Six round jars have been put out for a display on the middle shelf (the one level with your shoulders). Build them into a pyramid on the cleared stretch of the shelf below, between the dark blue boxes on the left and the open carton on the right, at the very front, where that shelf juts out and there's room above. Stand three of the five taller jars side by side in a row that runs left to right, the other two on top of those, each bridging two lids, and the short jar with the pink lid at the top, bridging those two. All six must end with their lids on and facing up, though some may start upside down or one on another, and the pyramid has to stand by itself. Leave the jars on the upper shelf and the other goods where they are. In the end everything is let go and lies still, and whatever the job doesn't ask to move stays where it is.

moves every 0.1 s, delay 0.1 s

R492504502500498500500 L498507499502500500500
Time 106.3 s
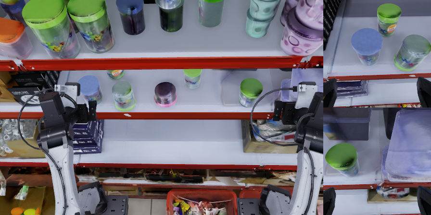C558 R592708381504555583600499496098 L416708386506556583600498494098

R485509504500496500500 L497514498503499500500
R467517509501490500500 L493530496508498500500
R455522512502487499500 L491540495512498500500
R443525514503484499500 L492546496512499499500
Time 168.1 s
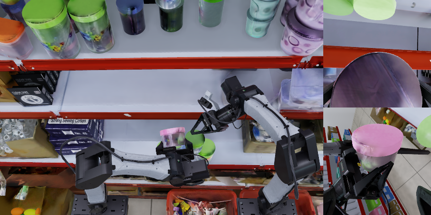C558 R515734367419554476542582540097 L494749366493547588401505489083

R500498499 L499497500
R500498500 L498498500
hold
hold
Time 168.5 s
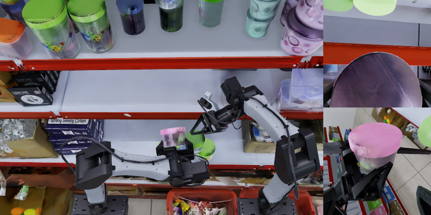C558 R514734367419553475541582539097 L495748366493544590401504490083

L498501500
L498501499
L498501499
L498501499
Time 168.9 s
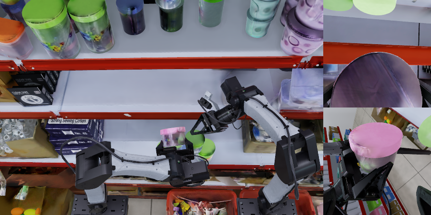C558 R514734367419553476541582540097 L495748366493544590401504490083

L498501500
hold
hold
hold
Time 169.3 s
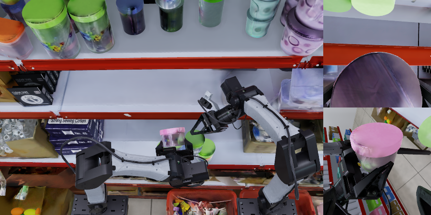C558 R514734367419553476541582540097 L494748366492544590401503490083

hold
R497504500500500499500
R494507500
R486512498499500498500
R480516497498500497500
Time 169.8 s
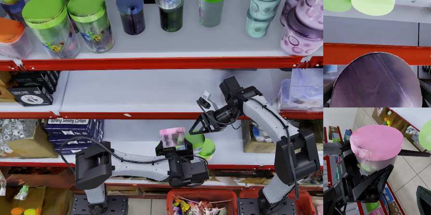C558 R512735367418552476540581542097 L494748365493544590401504490083

R474519495497501496500
R472523496495502496500
R473525496493503495500
R476526497492504494500
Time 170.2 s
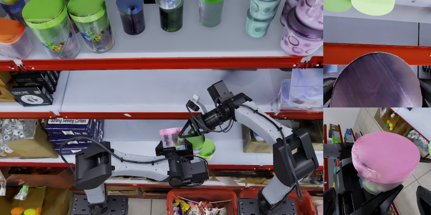C558 R502737366417551476536580547097 L494748365493544590401504490083

R480528498492504494500
R482527499493504494500
R483524498494503495500 L502499500
R483521496494501496500 L503499500
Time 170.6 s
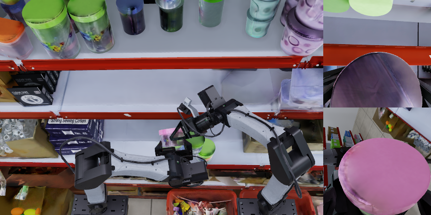C558 R496742366418552478539581544097 L493748366492544590401502490083

R487518496495500496500 L503499500
R489515497496500497500 L504499499
R493511498497500498500 L504499499
R495510499 L503499499
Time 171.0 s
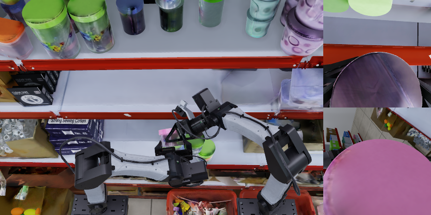C558 R493745366418553478541581541097 L493748366492544590401502490083

R496510498 L503499499
R496510498 L503499499
R496510498 L503499499
R496510498 L503499499
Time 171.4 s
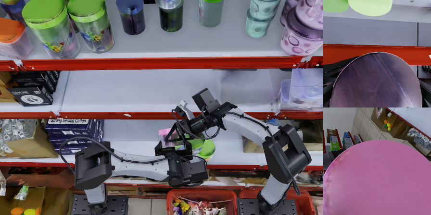C558 R492745366418553478542581540097 L493748366492544590401502490083

R497508499 L503499499
R498506500 L503498500
R500504500 L502498500
R502500503
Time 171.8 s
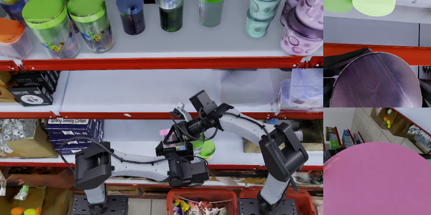C558 R491747364419554476542581540097 L494748365493544590401504491083

R502499503 L498501501
R502499503 L498501501
R502499502 L498501501
R501499501 L498501501
L498501501
L498501501
L498501501
L498501501
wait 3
R501499501500500500494
R501499501500500500494
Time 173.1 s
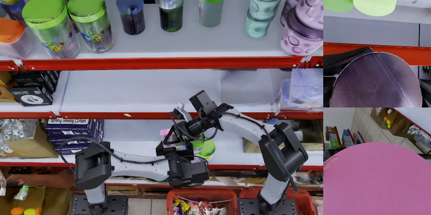C558 R491748365419554476542581540096 L494748365493544590401504490083

R500499501500500500488
R499499500500500500488
R499499500500500500488
R499499500500500500488
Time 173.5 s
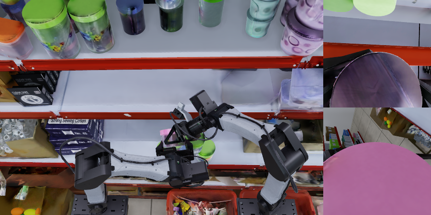C558 R491748365419554476542581540088 L494748365493544590401504490083

R499499500500500500494
R499499500500500500494
R499499500500500500494
R500499500500500500504
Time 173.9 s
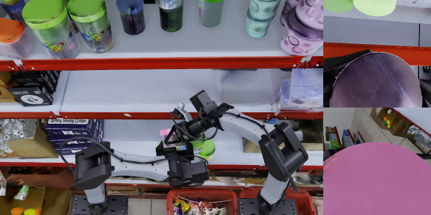C558 R491748365419554476542581540088 L494748365493544590401504490083

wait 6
L500501500500500500516
L500501500499500500516
L500501500499500500510
R499499501 L501500499
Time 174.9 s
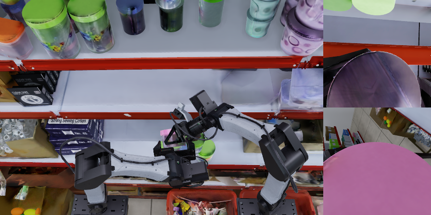C558 R491748364420554475542581540088 L494748365493543590401504490097

R499499501 L501500497
L502499496499500498500
L503497492500501497500
L504495488500502497500
L505493481500503497500
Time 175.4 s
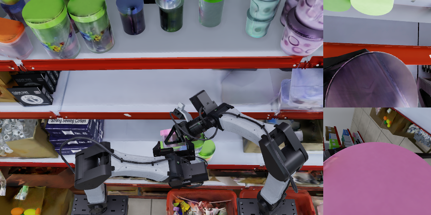C558 R491748364420554475542581540088 L494748364493543590400503491098

L506491477501503496500
L509487471501504493500
L511483467501505490500
L513481464501505488500
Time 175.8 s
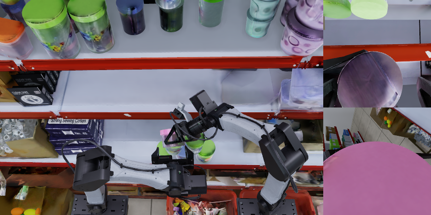C558 R491747364419554475542582540088 L493747356496543590400498496098

L514480463500505486500
L513482471500503486500
L512486479499502487500
L509490488499500489500
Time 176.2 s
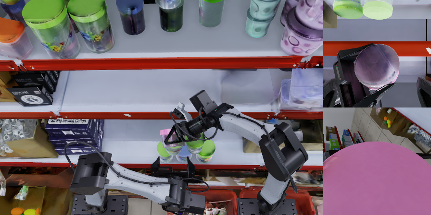C558 R491747365419554475542582540088 L494743346504542591400502503098

L508492493499500492500
L507492496499500493500
L507492496499500494500
L507492496499500495500
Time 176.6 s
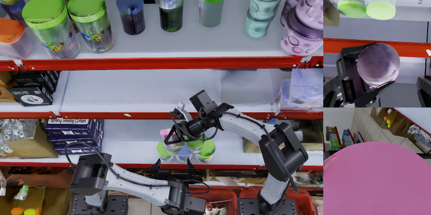C558 R491747365419554475542581540088 L495743344505542591400506503098

L507492496499500495500
L505494497499500496500
L502497498
hold
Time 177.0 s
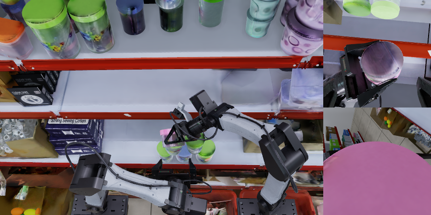C558 R491747365419554475542581540088 L496741344507542591401510503098

hold
hold
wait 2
R501499502506501499500 L495501501497498497500
R503499504511502498500 L491503503495496493500
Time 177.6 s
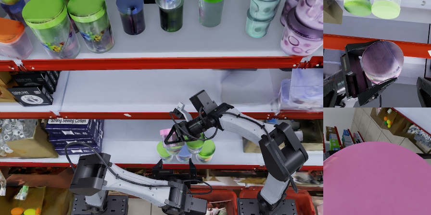C558 R491747365419554476542581540088 L496741343507542590401511503098

R507502508522506495500 L480504505489491483500
R512504510531509492500 L470507507485486476500
R517513510538512488500 L463509509480481469500
R520523514541516486500 L462510509477477464500
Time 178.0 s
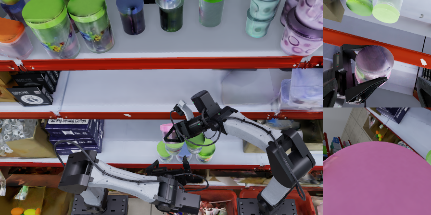C558 R491745369419558495546568557087 L491739344510549587405529494098

R524529519541520485500 L462510507476475462500
R527531522540524485500 L463511505475474461500
R529530524538527486500 L465513506476472460500
R531529524537529488500 L466513507476470460500
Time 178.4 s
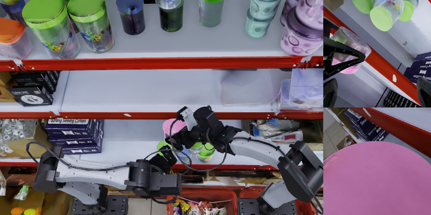C558 R493749374425555535560535572087 L480737348514563576430561462098

R532532523532530490500 L467513509477468461500
R534537522527530490500 L469513511478467461500
R532551517516526489500 L471512513481466460500
R530558512509521488500 L473510514482466460500
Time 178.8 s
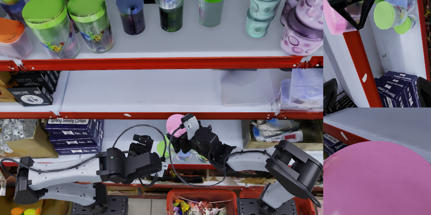C558 R497752381438534570577511563087 L468736353520570568481571432098

R525556507503515489500 L474508514485466460500
R521553503500510490500 L475507514486466459500
R517544501499508492500 L475508515489467459500
R515538501498506493500 L476507516491468458500
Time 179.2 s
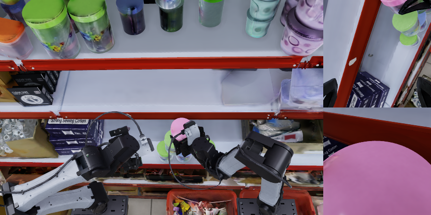C558 R500766385449532580585504552087 L458733360525567570541558430098

R514530501498505494500 L476509515494469459500
R512525502498504495500 L477510515495471459500
R511519503499503496500 L479511515497474462500
R510515503499503496500 L482512515498478465500
